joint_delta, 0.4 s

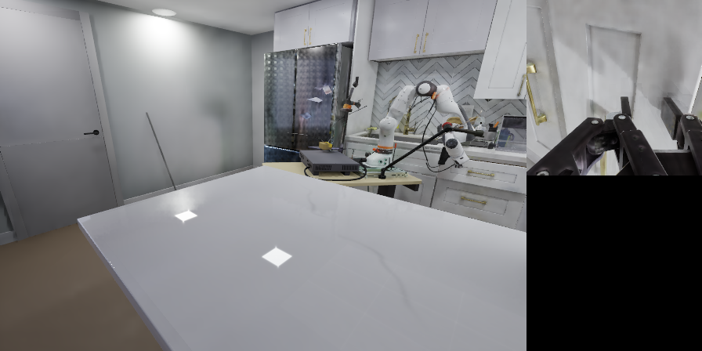R joints -45 22 4 -136 96 129 -71, 487 -233 -97, 74 37 -55, 43 36 83, 34. Camera -1255 -1826 404, 13 94 -31, 99 -14 0

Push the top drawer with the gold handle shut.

R525538523537554509497501
